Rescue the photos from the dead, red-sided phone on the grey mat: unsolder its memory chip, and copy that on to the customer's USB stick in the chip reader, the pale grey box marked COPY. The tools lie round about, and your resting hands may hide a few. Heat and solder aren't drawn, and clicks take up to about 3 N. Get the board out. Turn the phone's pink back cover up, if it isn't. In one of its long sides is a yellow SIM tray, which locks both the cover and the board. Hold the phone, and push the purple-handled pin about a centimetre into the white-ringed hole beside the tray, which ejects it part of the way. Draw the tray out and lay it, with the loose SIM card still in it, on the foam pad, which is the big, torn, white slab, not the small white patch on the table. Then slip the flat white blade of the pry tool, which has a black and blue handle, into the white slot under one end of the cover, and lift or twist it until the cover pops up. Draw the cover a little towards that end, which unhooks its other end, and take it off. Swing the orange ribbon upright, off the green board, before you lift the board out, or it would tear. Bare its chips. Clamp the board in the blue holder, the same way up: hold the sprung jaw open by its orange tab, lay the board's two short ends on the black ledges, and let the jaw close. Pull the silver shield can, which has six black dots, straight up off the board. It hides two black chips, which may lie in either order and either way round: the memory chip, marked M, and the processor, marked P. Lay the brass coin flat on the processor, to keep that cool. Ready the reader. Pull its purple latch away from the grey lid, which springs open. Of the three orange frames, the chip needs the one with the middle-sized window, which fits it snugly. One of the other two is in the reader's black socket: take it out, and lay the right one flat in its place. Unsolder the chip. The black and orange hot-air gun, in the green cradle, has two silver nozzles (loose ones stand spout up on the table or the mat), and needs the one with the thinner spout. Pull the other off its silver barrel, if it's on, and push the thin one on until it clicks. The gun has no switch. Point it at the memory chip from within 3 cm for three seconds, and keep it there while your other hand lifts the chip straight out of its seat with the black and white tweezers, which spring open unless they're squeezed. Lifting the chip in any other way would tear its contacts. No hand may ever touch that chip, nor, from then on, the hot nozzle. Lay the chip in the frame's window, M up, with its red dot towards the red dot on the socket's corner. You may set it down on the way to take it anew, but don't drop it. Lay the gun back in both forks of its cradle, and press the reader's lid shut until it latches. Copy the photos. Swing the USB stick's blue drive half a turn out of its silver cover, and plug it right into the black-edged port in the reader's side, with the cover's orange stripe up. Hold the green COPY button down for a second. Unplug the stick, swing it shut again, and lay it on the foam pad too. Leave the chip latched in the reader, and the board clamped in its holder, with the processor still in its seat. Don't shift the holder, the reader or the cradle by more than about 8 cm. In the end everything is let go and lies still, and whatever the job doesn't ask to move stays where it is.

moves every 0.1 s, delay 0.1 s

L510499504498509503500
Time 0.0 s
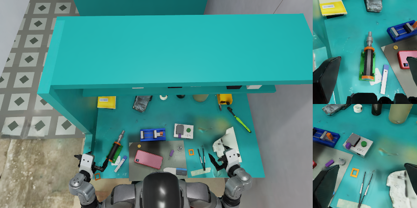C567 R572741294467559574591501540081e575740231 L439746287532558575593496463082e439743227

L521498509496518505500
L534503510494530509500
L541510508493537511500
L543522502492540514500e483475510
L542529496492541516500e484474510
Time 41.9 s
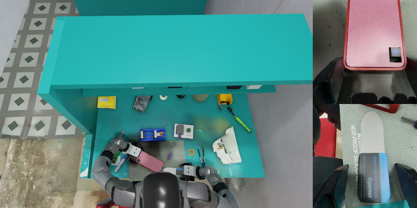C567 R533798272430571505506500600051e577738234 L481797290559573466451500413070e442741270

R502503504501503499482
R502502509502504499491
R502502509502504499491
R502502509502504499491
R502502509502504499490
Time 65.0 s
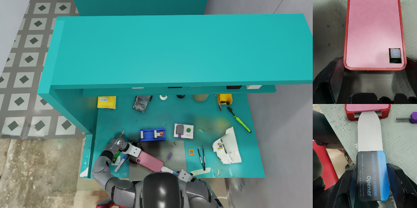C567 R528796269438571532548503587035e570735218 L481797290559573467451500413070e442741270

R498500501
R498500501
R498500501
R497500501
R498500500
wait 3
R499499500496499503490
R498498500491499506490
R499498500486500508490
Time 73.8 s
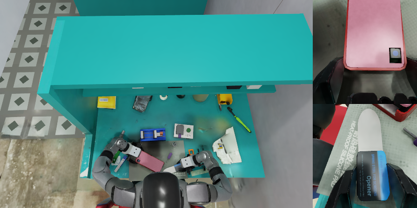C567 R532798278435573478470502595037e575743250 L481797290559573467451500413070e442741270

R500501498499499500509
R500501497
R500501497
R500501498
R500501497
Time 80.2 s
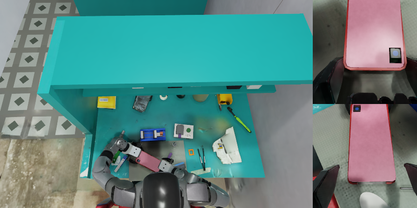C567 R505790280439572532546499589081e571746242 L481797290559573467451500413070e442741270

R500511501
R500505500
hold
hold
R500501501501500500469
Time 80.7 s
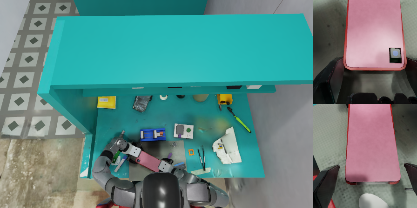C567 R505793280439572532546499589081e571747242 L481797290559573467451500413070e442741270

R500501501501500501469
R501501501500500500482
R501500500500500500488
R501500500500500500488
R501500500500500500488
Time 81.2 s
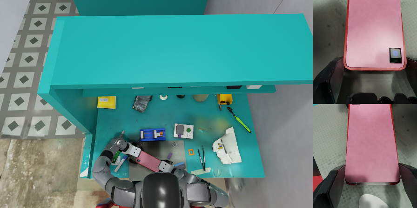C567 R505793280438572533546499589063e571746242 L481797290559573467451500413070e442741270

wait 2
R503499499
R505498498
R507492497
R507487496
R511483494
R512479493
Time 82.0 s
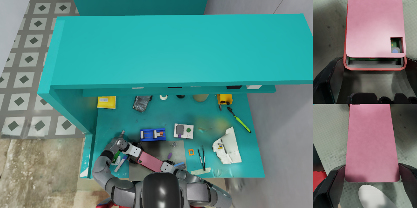C567 R508791278439572532545498589063e574743240 L481797290559573466451500413070e442742270

R525478502502504504490
R535479511504507507490
R545481527508512511490
R551483539510515513490
R557487546510518511490
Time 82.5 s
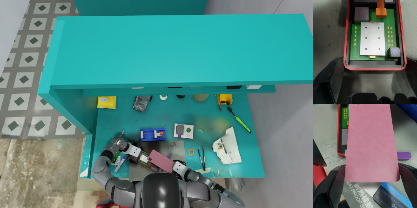C567 R522784281437567540553499585063e581732235 L481797290559573467451500413070e442741270

R561490546508518508490e499498494
R563495545505518504490e498504499
R566499544502519501490
R566502543500519499490
R566503542499519498490
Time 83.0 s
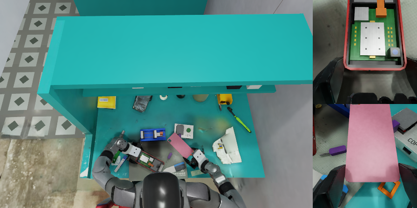C567 R546783299444559558572500569063e582730235 L481797290559573467451500413070e442741270

R566507539495519497490
R567511537492520495490
R561513532490518495490
R555514527488517495490
R544516518489513496490
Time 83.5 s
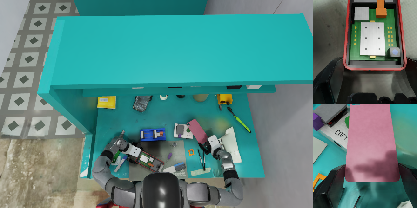C567 R570787318463567564586499551063e582734246 L481797290559573467451500413070e442741270

R536516513491511496490
R524517506495507497490
R516516502498504498490
R510508501500502498490
R509500503
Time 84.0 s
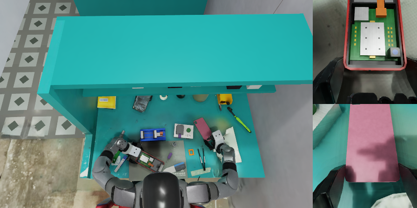C567 R579795322471574561591501542063e579737255 L481797290559573467451500413070e442741270

R508499501
R507499501
R507499501
R507499501
R507499501
R507499501
R507499501
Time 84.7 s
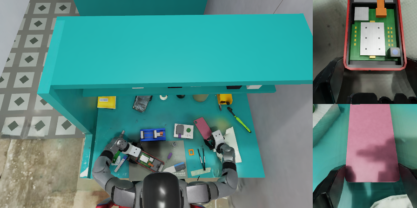C567 R579795322471574561590500543063e579737256 L481797290559573467451500413070e442741270

R506499501
R506499501
R506499501
R506499501
R506499501
R506499501
R506499501
R504499500
R503499500
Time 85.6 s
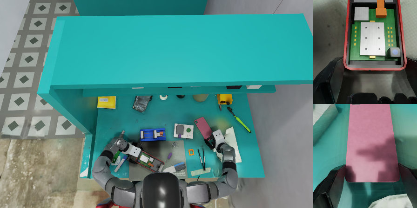C567 R580795323472574561591500542063e579737256 L481797290559573467451500413070e442741270

R503499500
R503499500
R503499500
R503499500
R503499500
R502499500
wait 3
R501502500 L500500500500500500514
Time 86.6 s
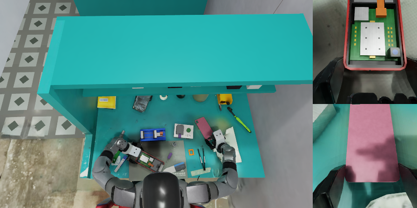C567 R581795322473574561591500541063e579737256 L481797290559573467451500413070e442741270

R501505500 L500500500500500500513
R500505500500500500514 L500500500500500500509
R499504499499500500512
R497501500500499501508
R497500501
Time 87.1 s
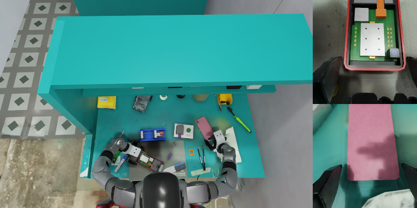C567 R582797322474575561592499540074e578737257 L481797290559573467451500413080e442741270

R497499502
R496499503
R496498503
R496498503
R495498503 L500489500
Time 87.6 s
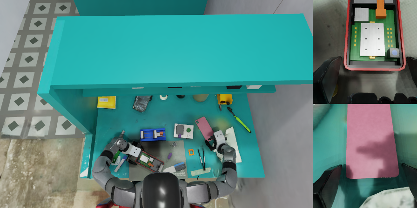C567 R582797322474575560592500540074e578737257 L481797290559573467451500413080e441741269

R496498503 L500478500
R495488503 L504473498500499499491
R496479503 L509476495499500498491
R495476504 L514484492499500497476
R494477506503500502500 L516490488499500497480
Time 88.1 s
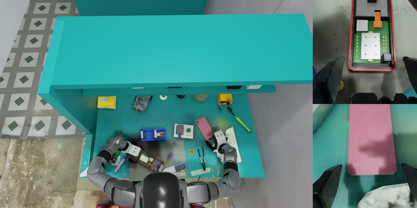C567 R582794321474577559591499541074e580736255 L482789290559574467451500413068e437737268

R494485505502500502500 L515494487499499498477
R495490505502500502500 L514496488499499498486
R496494505502500502500 L516496487499499498479
R497495505503500501500 L518496484499500498485
R498495505503500501500 L517499484498500499489
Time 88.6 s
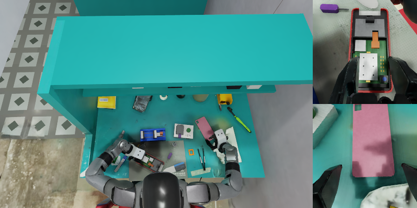C567 R582791321474577559591499541074e581733254 L488786285562572467452501412031e436737266

R498495504503499501500 L515504485498500499495
R497495504503499502500 L509510490
R498495504 L506514493
R498496504 L502511497
R498496504 L501507497
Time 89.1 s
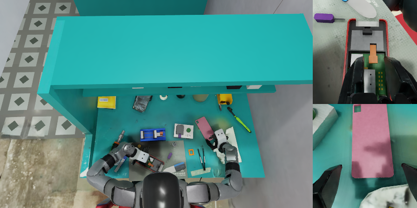C567 R582790321474576560591499541074e581733254 L493789282562571466452501412023e437739265

R498496504 L501503497
R498496504 L501502497
R497496504 L501501496
R497496504 L502501496
R497496504 L502501496
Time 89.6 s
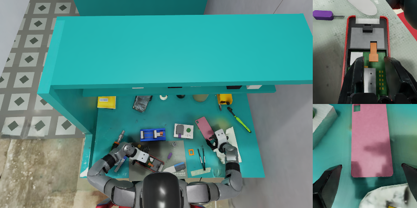C567 R582790321474576560591499541074e581733254 L493790282562571467452501412023e437739265

R497495504 L502501497
R497496504 L502501497
R497496504 L502501496
R497496504 L502501497
R497496504 L502501497
R497496504 L501501497
R497496504 L501501496
R497497503 L501501497
R498498502 L502501497
R499498502 L501501497
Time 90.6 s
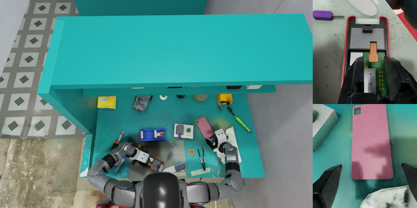C567 R581789322473575561591499541074e581733254 L493790282562571466452501412023e437739265

R499499501 L501501497
L502501497
R499499502 L501501497
L501501497
L502501497
L502501497
L501501497
L501501497
L501501497
L501501497
L501501497
L501501497
L501500498
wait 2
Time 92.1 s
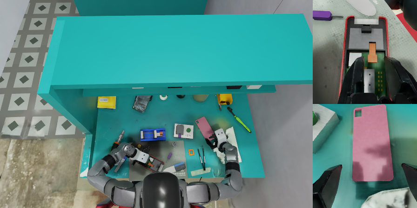C567 R581789322473574561591499541074e581733254 L493790282562571466452500412023e438740265

R487498501500498500495 L502506499
R473496502500496500495 L502512498
R453493504501492501486 L501517499
R441492505501490501489 L499517499
R434492504501488501485 L499511500
R431492503501487501490 L499505500
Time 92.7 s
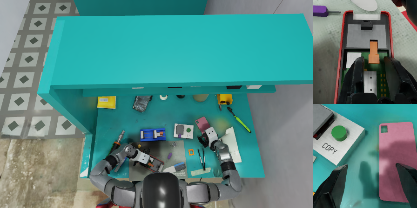C567 R565787324467573560587499549057e581734254 L494795281563570466452500413023e440742265

R431491504502487501486 L499502500
R431492504501488501491e485518516
R432493503501488501490e481520519 L500501500500499500486
R435492503501488499494 L500501500500499500486
R441493503502489497493 L500501500500500500492
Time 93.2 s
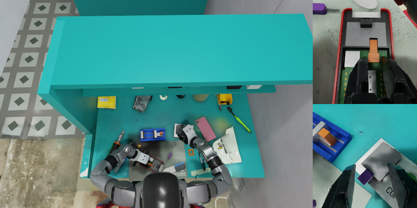C567 R533782326453569555577502564038e574740260 L493795281563570466452501412015e440742265

R442494501501489498500
R451499500501490498500
R459503501501492499500
R477511501501495498500 L500499500503500506504
R490516500501498498500 L500497499506499511500
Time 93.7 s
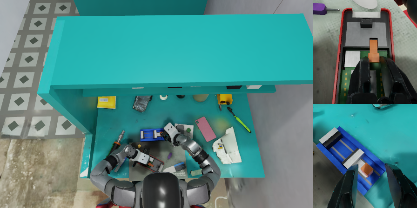C567 R510780326445568549567501574032e565745269 L493795281562570466452501412013e440742265

R497510501 L501495499509499515500
R496504500 L501495499510500517500
R497500499 L501495499510500517500
R497499499 L501495498510500517500
R497499499 L502495498510500517500
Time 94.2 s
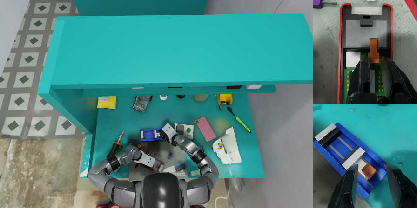C567 R510784327447569549568500574032e563745270 L494794281544586476452500412014e439740267

R496499499 L503494499510500516500
R497499500 L502495499508500514500
R497499500 L500497499507499511500
R497499499 L499498499504499507514
R497499499 L499499500502500503509
